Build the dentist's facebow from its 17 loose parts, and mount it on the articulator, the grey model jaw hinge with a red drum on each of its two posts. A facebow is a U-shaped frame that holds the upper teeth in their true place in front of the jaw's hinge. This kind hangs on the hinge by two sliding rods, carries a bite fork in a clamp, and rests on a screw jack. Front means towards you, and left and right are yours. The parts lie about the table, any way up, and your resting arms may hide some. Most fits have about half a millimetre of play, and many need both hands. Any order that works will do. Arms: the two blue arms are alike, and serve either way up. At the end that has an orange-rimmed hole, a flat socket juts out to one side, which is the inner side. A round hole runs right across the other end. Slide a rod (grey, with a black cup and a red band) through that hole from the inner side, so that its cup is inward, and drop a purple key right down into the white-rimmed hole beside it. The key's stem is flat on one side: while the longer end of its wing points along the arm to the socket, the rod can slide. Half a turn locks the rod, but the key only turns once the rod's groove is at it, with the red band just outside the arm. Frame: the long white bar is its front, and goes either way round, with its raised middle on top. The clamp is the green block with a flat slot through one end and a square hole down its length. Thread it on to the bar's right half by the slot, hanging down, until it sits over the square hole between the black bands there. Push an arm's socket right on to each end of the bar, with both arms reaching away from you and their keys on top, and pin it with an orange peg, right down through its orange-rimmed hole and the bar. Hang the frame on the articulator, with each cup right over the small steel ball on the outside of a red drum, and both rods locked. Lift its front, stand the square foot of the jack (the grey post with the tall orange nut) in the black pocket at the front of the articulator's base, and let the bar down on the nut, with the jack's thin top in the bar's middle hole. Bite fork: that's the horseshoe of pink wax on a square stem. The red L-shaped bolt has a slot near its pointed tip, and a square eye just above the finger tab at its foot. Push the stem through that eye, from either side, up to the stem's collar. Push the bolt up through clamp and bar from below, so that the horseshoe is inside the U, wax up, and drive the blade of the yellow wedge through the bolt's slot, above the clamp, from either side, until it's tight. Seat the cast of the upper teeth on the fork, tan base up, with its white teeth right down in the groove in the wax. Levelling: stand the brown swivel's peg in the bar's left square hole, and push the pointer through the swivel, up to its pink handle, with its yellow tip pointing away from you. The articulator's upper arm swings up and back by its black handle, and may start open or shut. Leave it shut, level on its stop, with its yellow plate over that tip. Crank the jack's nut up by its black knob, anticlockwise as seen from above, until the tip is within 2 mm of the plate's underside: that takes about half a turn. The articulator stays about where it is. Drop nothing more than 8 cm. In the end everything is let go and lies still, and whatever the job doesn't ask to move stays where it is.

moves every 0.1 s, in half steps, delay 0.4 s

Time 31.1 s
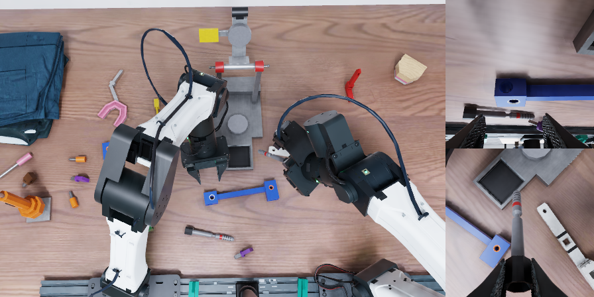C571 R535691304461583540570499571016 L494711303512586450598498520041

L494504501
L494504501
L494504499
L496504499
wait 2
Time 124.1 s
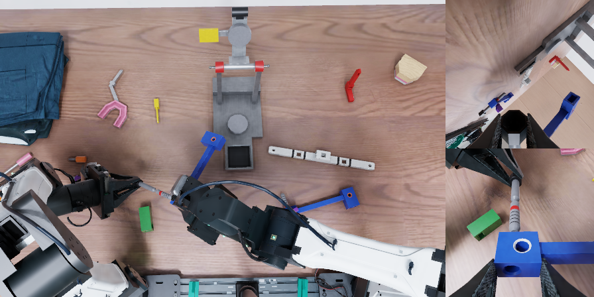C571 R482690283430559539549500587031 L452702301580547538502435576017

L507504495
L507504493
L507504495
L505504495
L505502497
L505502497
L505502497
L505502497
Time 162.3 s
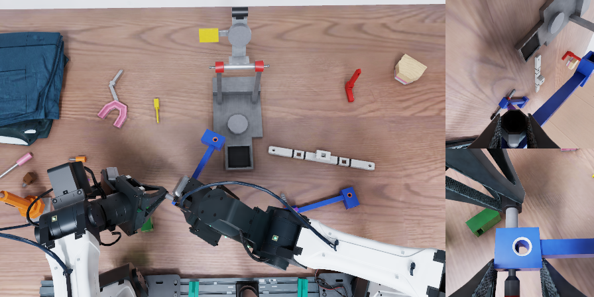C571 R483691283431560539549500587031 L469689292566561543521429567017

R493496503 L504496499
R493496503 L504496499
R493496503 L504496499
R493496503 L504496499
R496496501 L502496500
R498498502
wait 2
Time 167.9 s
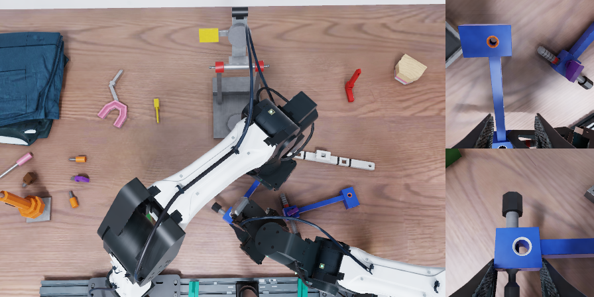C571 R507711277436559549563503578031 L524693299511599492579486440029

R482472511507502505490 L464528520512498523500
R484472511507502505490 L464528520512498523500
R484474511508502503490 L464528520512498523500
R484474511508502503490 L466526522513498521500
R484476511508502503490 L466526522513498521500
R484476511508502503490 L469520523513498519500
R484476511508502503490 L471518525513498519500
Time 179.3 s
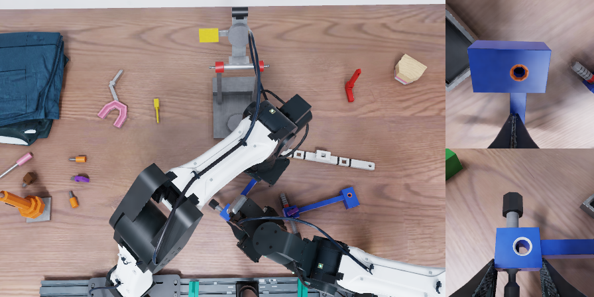C571 R506708279435556552563501578031 L521703304503600492581493442004

R511520494492502497490 L476488498516506515500
R514526492491502496490 L478494500512504512500
R514528490491504496490 L480496500512504512500
R516528491489504496490 L477496502508502510500
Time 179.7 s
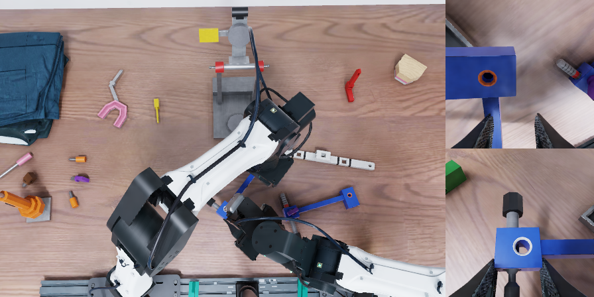C571 R503705280433553553562499578031 L523699303506600494580492440030

R516530491489504494490 L477498504506500509500
R516530491489504494490 L477498504506500509500
R516530491489504494490 L477498504507500507500
R516530491489504494490 L479498502506500509500
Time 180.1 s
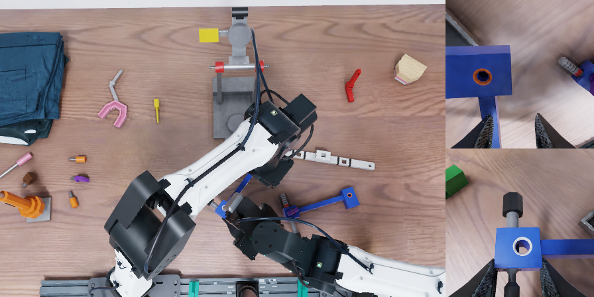C571 R503704280433552553562499579031 L522698303505600495580493440030

R516530491489504494490 L480498500506500509500
R516528491491504496490 L480498500507500507500
R516528493491504496490 L479498502506500509500
R514526492491502496490 L479496502508500510500
R514526492493502495490 L481494505509500508500
R514526492493502495490 L481494505509500508500
R514526492493502495490 L481494505509500508500
R514526492493502495490 L481494505509500508500
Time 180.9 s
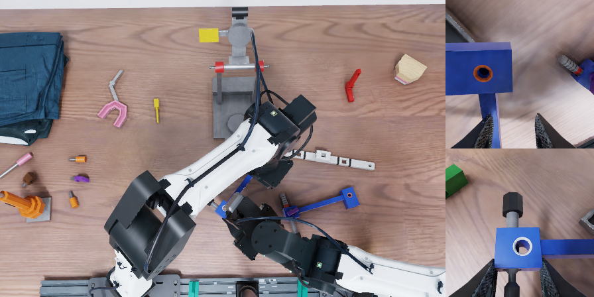C571 R503705280433552553562500578031 L522699302505600494580493440030

R514526492493502495490 L481494505509500508500
R514524492493502495490 L481494505509500508500
R514524492493502495490 L485492505509500508500
R511522494494500497490 L488492508509500506500
R510520492494500497490 L490490508508500503500
R510520492494500497490 L493490507506500503500
R510520492494500497490 L495490507
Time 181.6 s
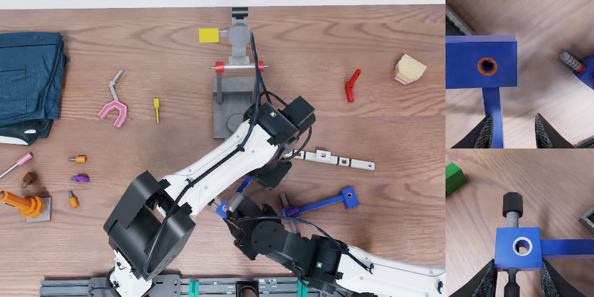C571 R504705280434553553563500578031 L521699302503600494580494440030

R510520492494498497490 L495490505
R510520492494498497490 L497490506
R508520489494498497490 L497490508
R508520489494498497490 L497490508
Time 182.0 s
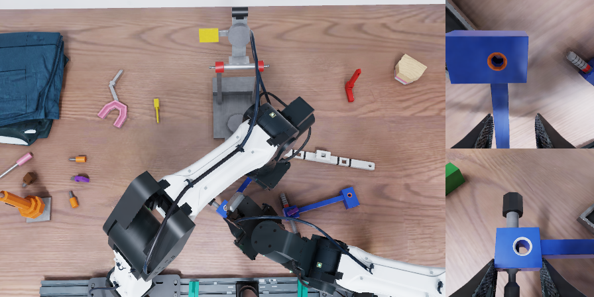C571 R504705280435553554564500577031 L520699302502600495580495440030

R508520489494498497490 L497490508
R508520491494498497490 L497490506
R508520491494498497490 L497490506
R508520491494498497490 L497490506
R508520491494498497490 L501482516510500500500
R508520491494498497490 L504472525514500499500
R506518491494498497490 L506474523514500499500
R503512492 L509474520513500496500
R501508496 L504484509505500497500
R501506496 L502494498500500498500
R501506496 L502494498
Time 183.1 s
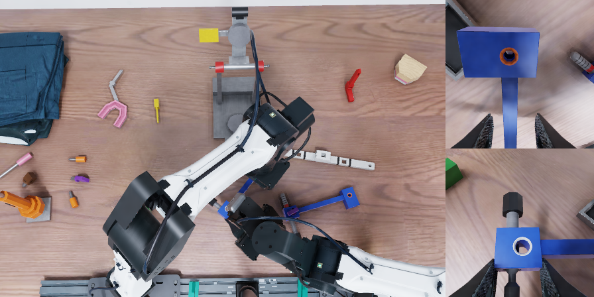C571 R505707279435554553564500577031 L520699303501600497580498440030

R501506496 L502494498
R501506496 L502494500
R501506496 L502494500
R501506496 L502494500
R501506496 L502494500
R501506496 L502494500
R502506498 L502494500
R502506498 L502494500
R502504498 L500496500
R502504498
hold
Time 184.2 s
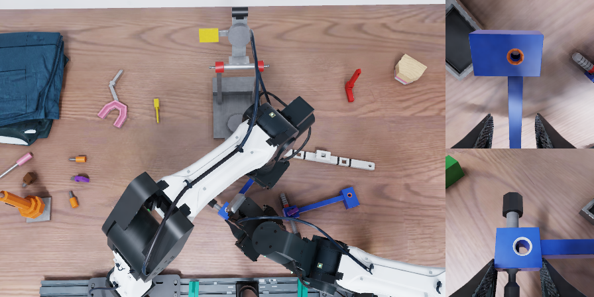C571 R505707279435555552563501577031 L519699303501600498580498440030

hold
hold
L504534503494502501500
L507568505487504504500
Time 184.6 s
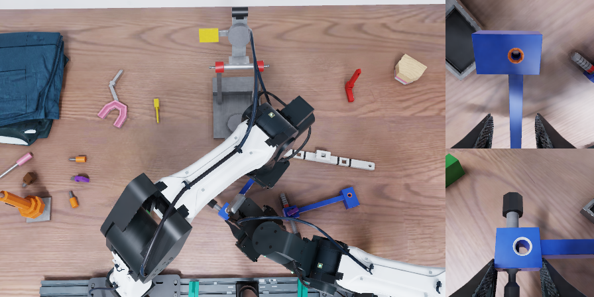C571 R505707279435555552563501578031 L519698303501600498580498440030

L506572501487504504500
L500572498489506506500
L497556495491504506500
L498544500493504505500
L498540500493504505500
L496540497493504505500
L496538497493504505500
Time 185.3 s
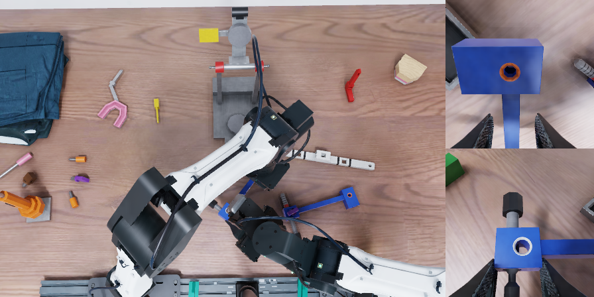C571 R505707279435555552563501578031 L520704303501600496580497440030

L498534498493504505500
L498518500496500501500
L500502500498498500500
hold
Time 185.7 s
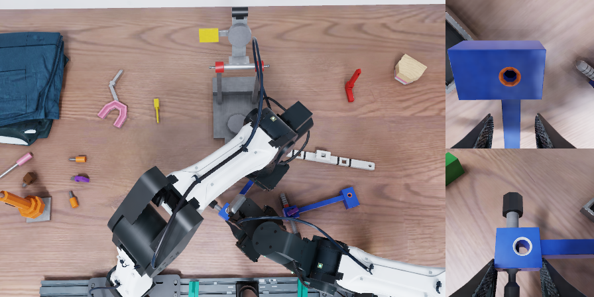C571 R505707279435555552563501578031 L520705303501600496580497439030

L500504500
L502504502
L502504502
L502504502
L502504502
L502504502
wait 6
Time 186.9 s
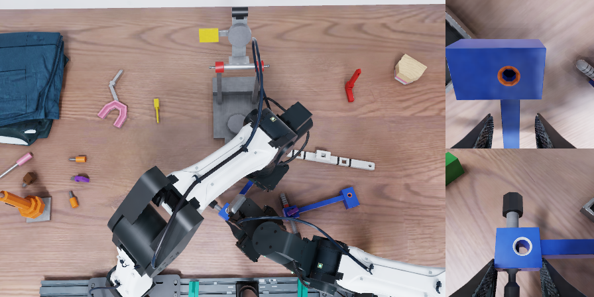C571 R505707279435555552563501578031 L520705302501600495580496440030

L500504500500500500470
L500504500500500500470
L500504500500500500490
L500504498500500500490
L500504498500500500490
hold
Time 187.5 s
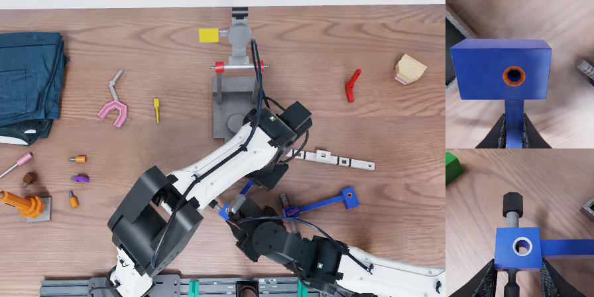C571 R505707279435555552563501578031 L520705303501600495580496440011

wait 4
R498498502500500500514
R498498502500500500514
R498496502500500502510
R498496502
R498496502
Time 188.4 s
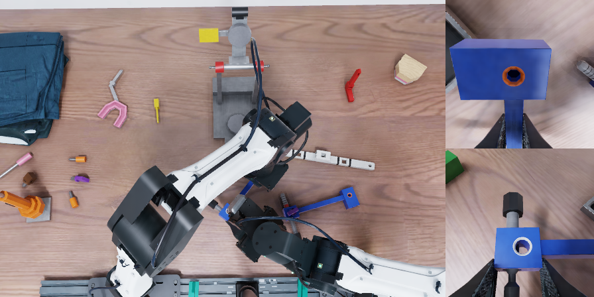C571 R505708279435556552563501578034 L520706303502600495580496440011

hold
R498496502
hold
hold
hold
hold
R500498502
R500498502
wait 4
R509490494500502500500 L490484521502494498490
R523484486498504500500 L480468541505488495490
R530474479 L458458564505478495490
R531470477 L441450577505472493490
R542474479500510500500 L438450574507474493490
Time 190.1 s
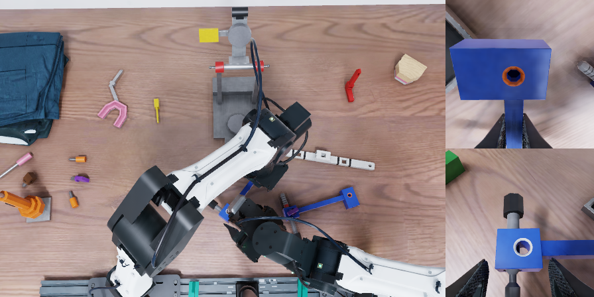C571 R505708278435556551563501578043 L520706303502600495580496440011

R552478481498516500500 L441452567507478495490
R584482497496534497500 L454468551503486496490
R611486514496550497500 L466486543500490500490
R632490546498572500506 L481496527
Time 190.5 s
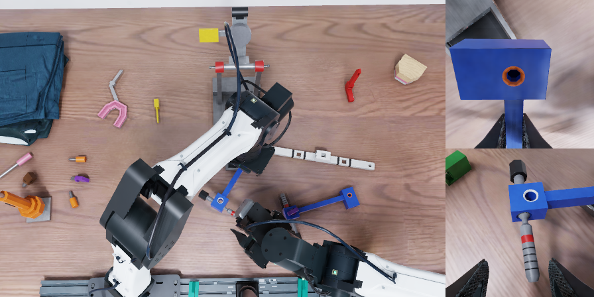C571 R510703274435557550562502578043 L510703313502600495588496453011

R640494570498586502506 L495500517
R640522582495586495505 L500502512
R636546581492582490500 L500502512
R622554579492572490500 L500500512
